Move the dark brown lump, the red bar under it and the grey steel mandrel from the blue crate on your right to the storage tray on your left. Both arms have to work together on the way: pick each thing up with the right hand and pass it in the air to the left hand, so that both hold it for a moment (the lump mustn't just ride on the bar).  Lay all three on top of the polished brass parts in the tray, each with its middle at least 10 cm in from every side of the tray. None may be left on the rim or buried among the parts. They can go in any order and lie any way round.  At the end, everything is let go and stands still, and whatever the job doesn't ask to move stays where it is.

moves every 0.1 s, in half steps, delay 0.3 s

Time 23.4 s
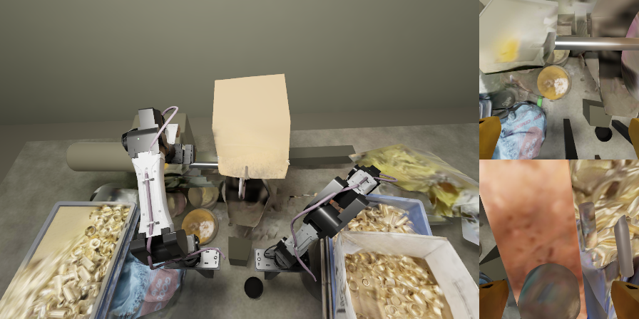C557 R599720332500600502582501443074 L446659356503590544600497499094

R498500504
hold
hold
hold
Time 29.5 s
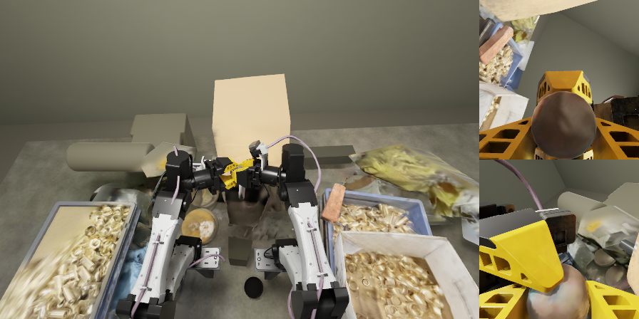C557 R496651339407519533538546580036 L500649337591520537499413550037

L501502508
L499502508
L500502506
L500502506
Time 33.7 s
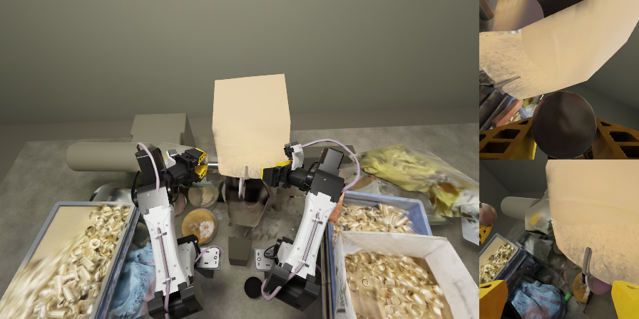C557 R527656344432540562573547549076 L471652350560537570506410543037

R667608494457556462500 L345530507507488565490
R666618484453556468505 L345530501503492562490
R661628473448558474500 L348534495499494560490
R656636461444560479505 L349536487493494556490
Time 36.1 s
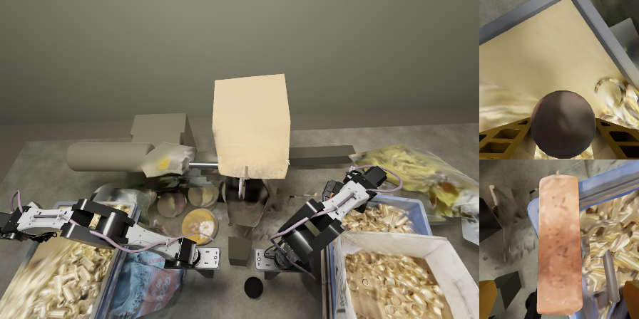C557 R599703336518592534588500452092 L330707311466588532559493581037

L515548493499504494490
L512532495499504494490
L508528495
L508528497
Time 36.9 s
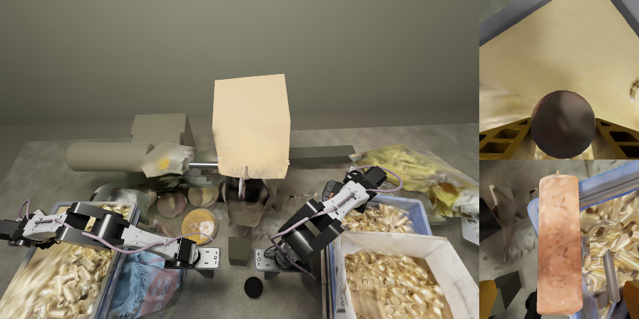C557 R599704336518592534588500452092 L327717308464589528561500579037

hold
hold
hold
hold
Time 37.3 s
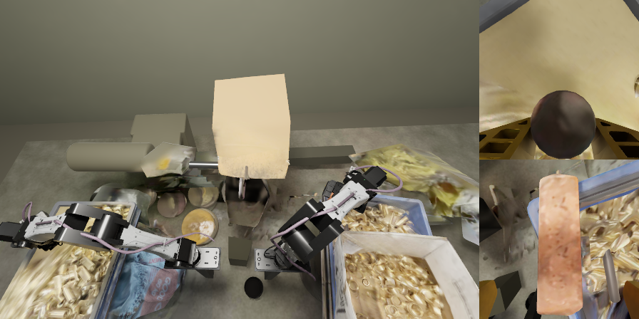C557 R599704336518592534588500452092 L328720308466590528561499579037

R503520506 L500524502
R507538515 L502548500
R508570523 L506570499
R507588531 L510582497
R505592531 L508568499
R502586528496500506500 L508548501
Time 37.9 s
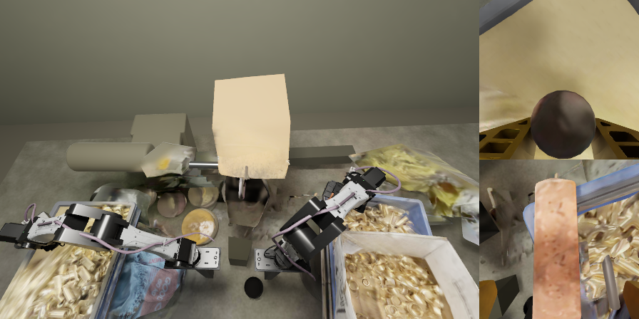C557 R601708338520592535588499452092 L327724308464589528562500579037

R500566524 L504534502
R500552520 L502528502
R497528514 L506526502
R495512508 L510526501
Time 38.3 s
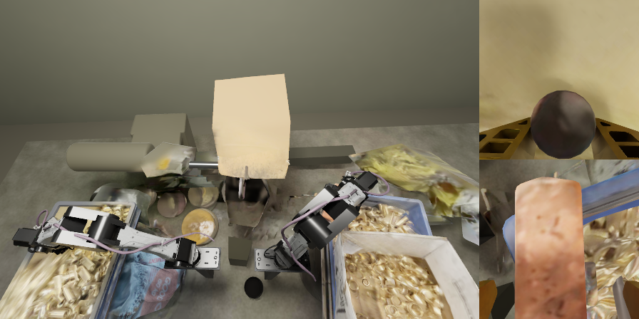C557 R604723342519592534588500452092 L328735307466590528561499579037

R494502505 L510526501
R495500508 L510526501499500494490
R493500507 L510526501499500494490
R495500508 L510526501499500494490
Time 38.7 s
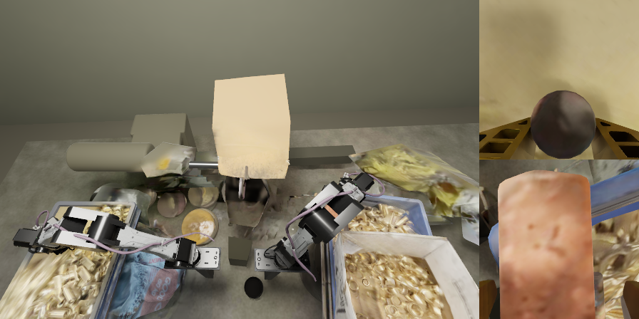C557 R604728344518592534587501451092 L327735307464589529562500579037

R496498506 L510526501499500494490
L510526501499500494490
L510526501499500494490
L510526501499500494490
L510526501499500494490
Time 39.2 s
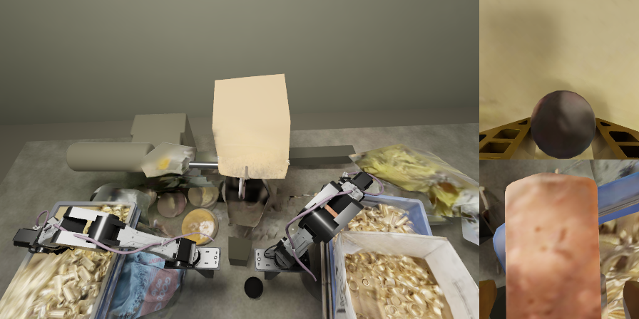C557 R604728344518592534587501452092 L327735307464589529562500579037

R500498500500500500460 L506512500500500496524
R500498500500500500460 L500500500500500500524
R500498500500500500467 L500498500500500500516
R502498500500500498484 L500494500
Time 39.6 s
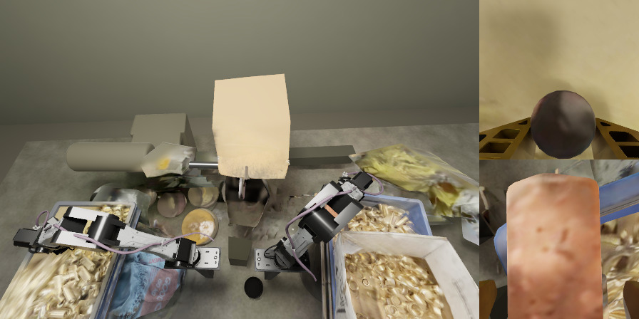C557 R604728344518592533587500452082 L327735307464589529562500579040

R502500500500500498485 L502466498
R502500498500500500485 L504438494
R502472498 L514388499502500502500
R502446500 L518338503503500506500
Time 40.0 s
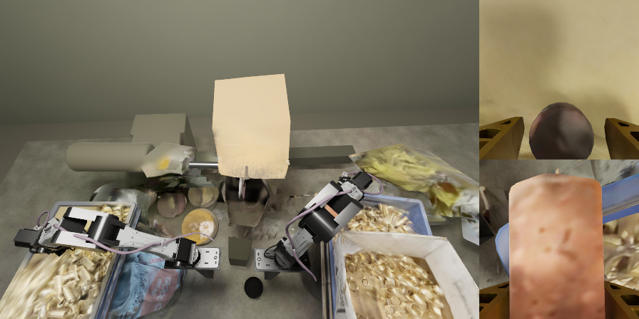C557 R603728345518592534588501452054 L327736307464589529562499579059

R498396506508502501490 L529312537515502511500
R497348518518504498490 L539304567529504514500
R483310537536508497490 L567320592537506509505
R469292556554510501490 L595344608542506500505
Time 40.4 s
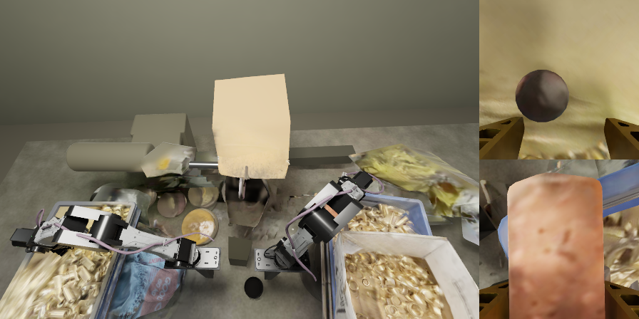C557 R601727342513595529587503451054 L335728307473592529561493579059

R431304556563510515490 L623370609543508488505
R401322552564510529490 L634382602544506482500
R382332548563508541490 L639386590542506479500
R372332547562506547490 L645386584540506477500
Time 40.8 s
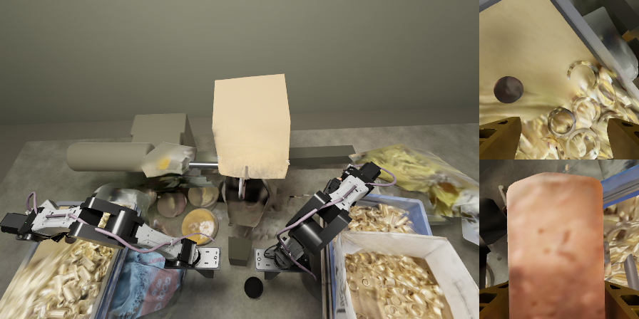C557 R596706342511593536584510447053 L345705318472586543564483575064

R364332543558504553490 L650386577538508475505
R354334538555500557490 L655390571536508473505
R347340531549496562490 L657396563535510471505
R339346527544492568490 L662400558533510469500
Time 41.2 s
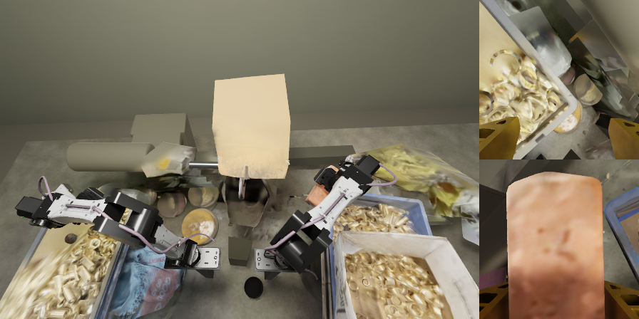C557 R578687346496584553576537447053 L367691331485579559563462567066

R330354520538488575490 L664404550529512466500
R324360513531484581490 L669406544527512464500
R317368503519478588490 L670408534525514462500
R316372495512474591490 L672410528524514458500
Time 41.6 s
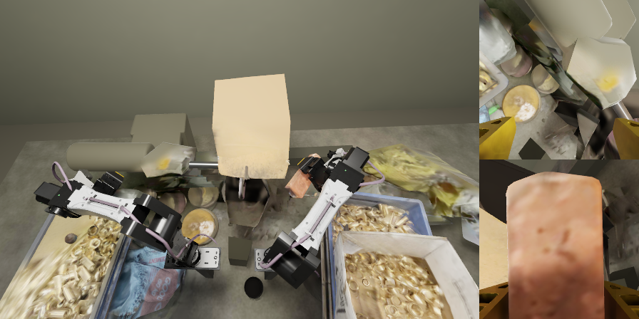C557 R556670350475571565562564454053 L392678340502571570559443557072

R317384485500468592490 L673412520520516455506
R318400469484462595490 L676416513516518451506
R337426454468456590490 L676418503512518449506
R360440446459454581490 L677420495508520447500
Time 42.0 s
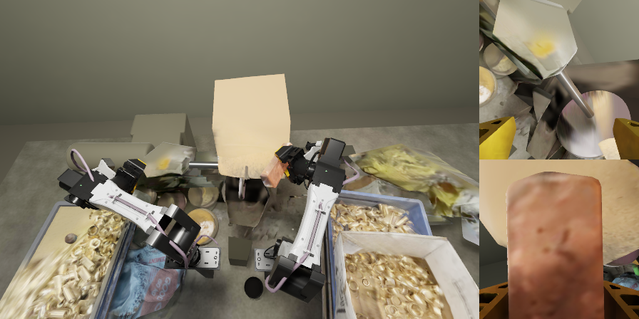C557 R530656353446552566540585465053 L418665345522562576551427546073

R398448445462460565490 L678420483501524440505
R424452446470464552490 L679424471494526433500
R455458456481474535490 L672424456486530431505
R473462462490480523490 L669424442480534428500
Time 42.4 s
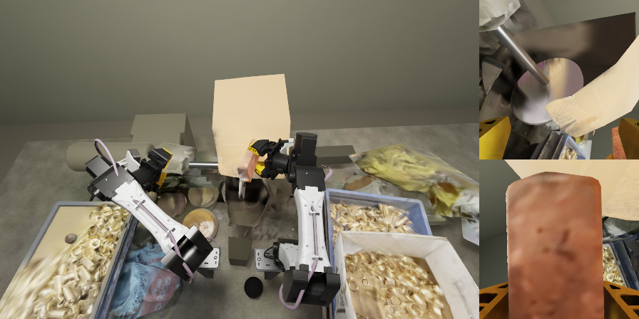C557 R506649352420533549513591460053 L445654346545550574538415535080

R485462469499484516490 L650430430472536429500
R486464471505484512490 L633438419462538429500
R486464473507484511490 L597452426461532443500
R488464473509484511490 L570462434464526453500
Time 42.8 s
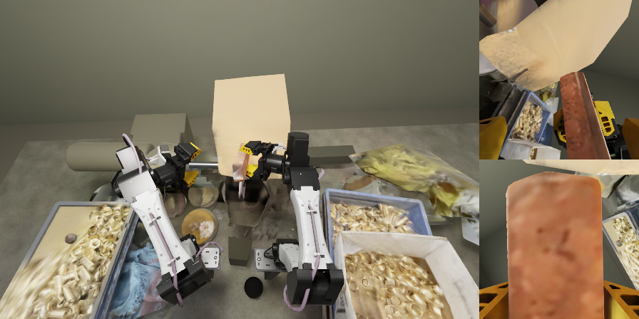C557 R501648349413527540504586449053 L472644341571536560519407532085

R490468475509486509490 L540474455476516470500
R492470479507490507490 L523482468484510481500
R495474486508494505490 L514486477493506489500
R497478490508496503490 L512488477497504494500
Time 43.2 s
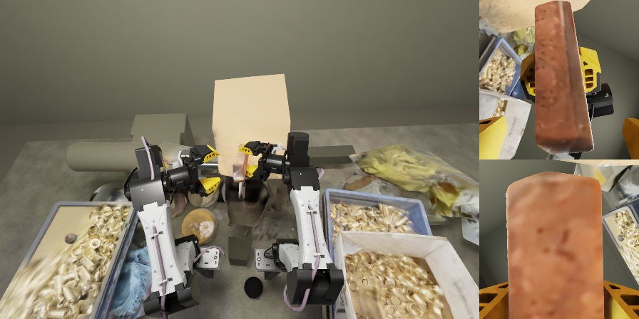C557 R500647348411525537503586449053 L487637333587523543502410544086

R498484496506498500490 L510490479
R500490500 L510490481
L507492485
L505494488
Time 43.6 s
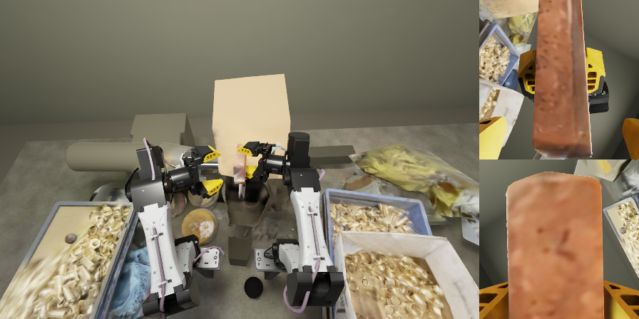C557 R499644346409522535502587451053 L488637332589520541498413548086

R500504502 L503496492
R500504502 L502496496
R502504502
R502504502
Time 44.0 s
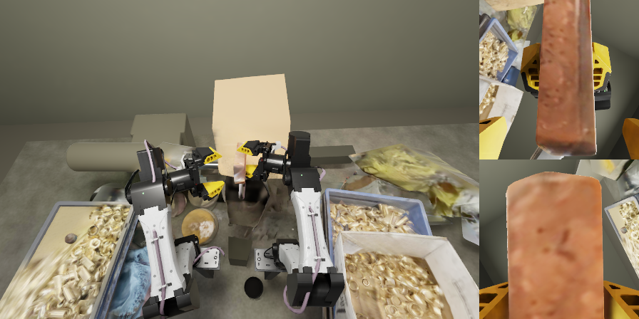C557 R499643346409521534502588452053 L489636330590519539497413549086

R502504504
R502504504
R502504502
R502504502
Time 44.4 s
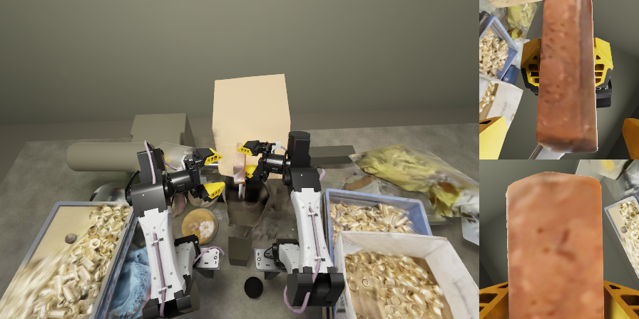C557 R499643346409521534502588452053 L489635329590519539497413549086

R502504502
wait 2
L519502510
L539506517
L552526520478494496500
L553542533462486493500
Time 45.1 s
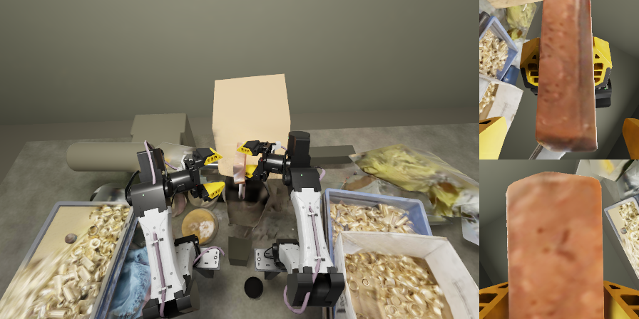C557 R499643346409522535502588452053 L490634330590518539499410545086

L542548548462480495500
L532548551466478499500
L516540544474478502500
L505534537482482502500
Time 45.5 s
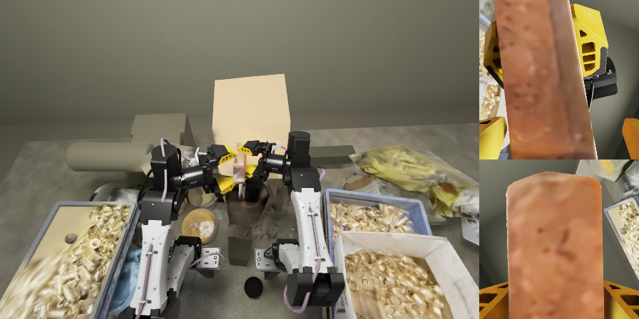C557 R499643346409522535502588452053 L500632330593514533501407537086

L498532530486484503460
L496528524490488503460
L496524522494490503473
R498504500 L494516522496490504480
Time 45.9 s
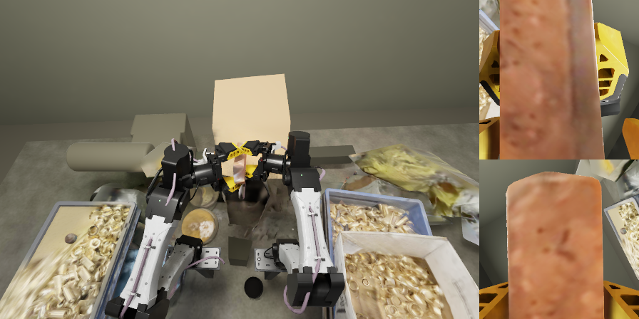C557 R499643346409522535502588452053 L504635333592516535499411545076

R498502498 L494516522496490504480
R498502498 L494516520496490504480
L494516520496490504490
R498502498 L495516518496490504490
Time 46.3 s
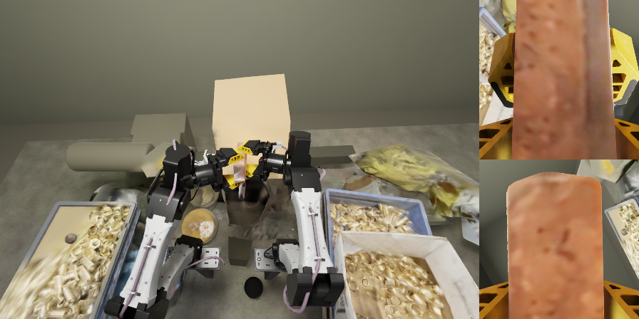C557 R499643346409522536502588452053 L504636333592517535499412547059

R496502498 L497514516496492504490
R496500496 L497512516498492502490
R496498496 L497512514498494502490
R497496494 L495510512
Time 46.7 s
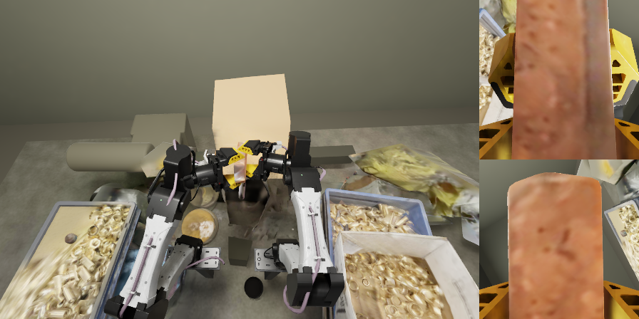C557 R499643347410522536502587452053 L504636333592517536498412547059

R495494492502496504490 L495508510
R495494492502496504490 L495508508
R495494492502496504490 L495506508
R495490490502496504490 L495502508
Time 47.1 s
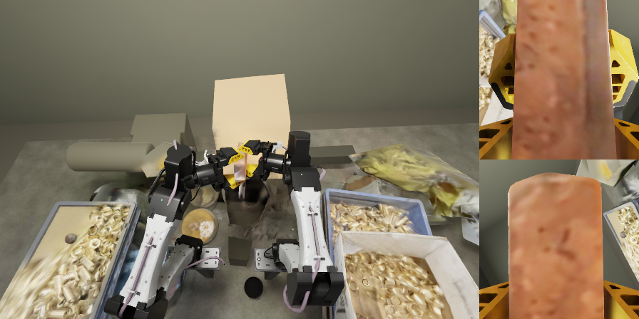C557 R500644347410523537502587451053 L504637334591518536498412548059

R497490490 L498502506
R497490490 L498502506
R497490490502496502537 L498502506
R497490490502496502537 L498502506
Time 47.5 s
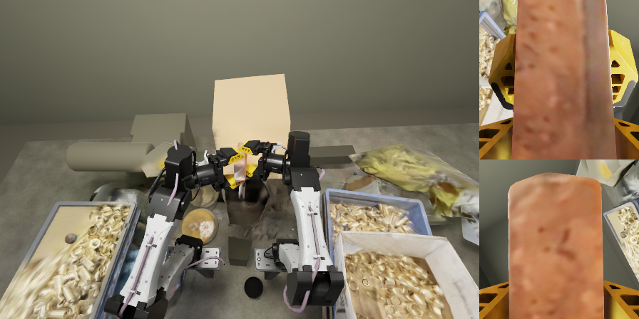C557 R500645347410523537502587451053 L504637334591518537498412548059

R498494496502498502523 L498496498
R503502508 L504470474512510495490
R503502506 L504468472514512495490
R503504508494504500500 L504472474512510497490
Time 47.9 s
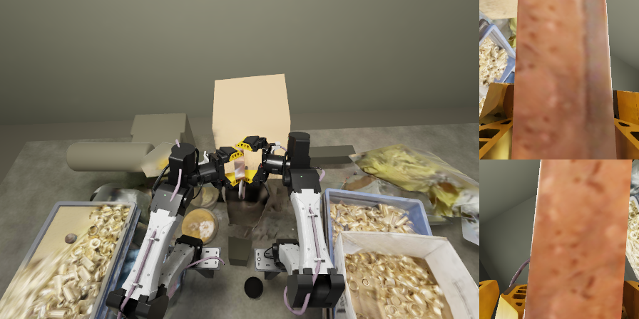C557 R499643345408521534503588453089 L504642339588524541497416554059

R505506510496506498500 L504474478510510497490
R530502504498508496500 L478472476512506499490
R556500499499508494500 L452470476512502501490
R591510522516516477495 L425470512521482514490
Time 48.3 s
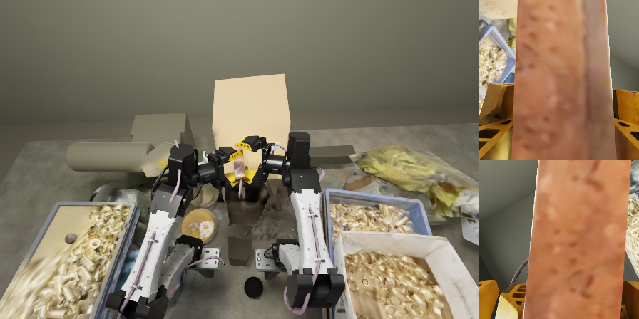C557 R498642344408520533502588453089 L503642338588523542497415552059

R612522550540520457495 L416464543536468527490
R631544567554520434491 L393474561541458542490
R645564570553518418493 L368494569534450551490
R656584557542514407491 L344508563525448556490
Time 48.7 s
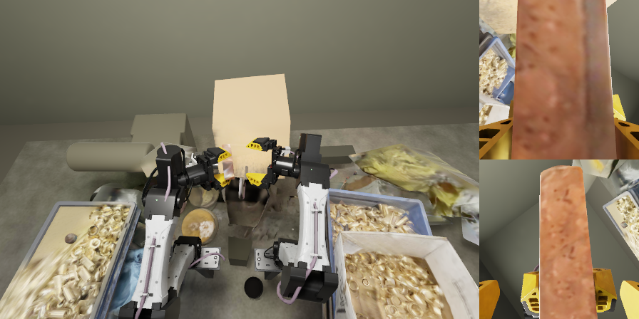C557 R508643344411526538500582443086 L493641340582526551495414551059

R661594544530510404494 L337510551521452558490
R665602524516504407491 L335510530517460560490
R666606510506498410494 L338508515513466559490
R665612494495492413492 L341510501505472557490
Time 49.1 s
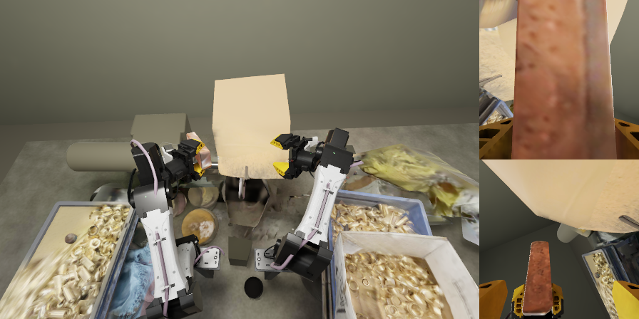C557 R530649354429542556521589459075 L470643350556535576501409541059

R662614481489488417494 L342510493501476554490
R659616469480484422492 L343514481498480552490
R658616461476480428494 L344516473494482552490
R655618451469474433492 L349518461488484547490
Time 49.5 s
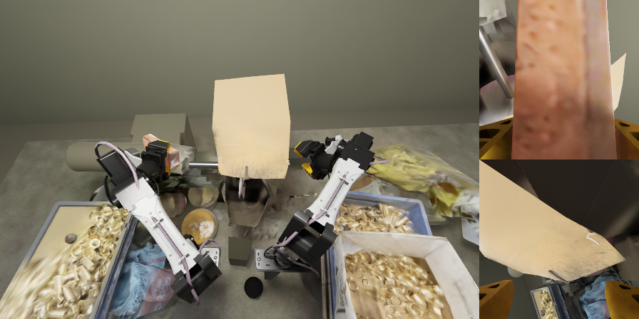C557 R555663357452563561552576462064 L440648352523545586512411543059

R651620440465470437495 L351518455486484545490
R644622430461466443492 L354520446483486541490
R639624421456464448494 L354522442481486539490
R630626411452460456492 L355522434479486536490
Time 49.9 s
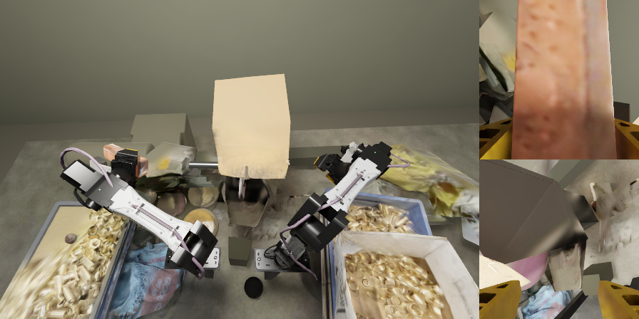C557 R578680353471580552575553459054 L412654347498554584523418553059

R623628402447456461494 L358526428477486534490
R605628392448456470493 L362526418473488532490
R590626387450456478500 L365528412471488530490
R562626387455462486500 L372530403470488526490
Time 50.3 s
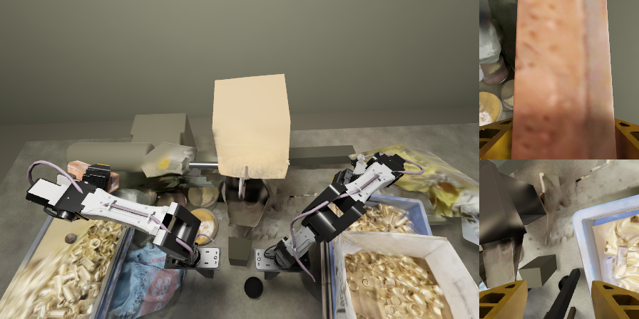C557 R600698344486593535589527464044 L387661335478562575527430566059

R535632389458468495500 L376532397470488524490
R513628397466474501500 L383534388468488519490
R498620404472480504500 L387534382466488519490
R489604417477486506500 L398536375465488515490
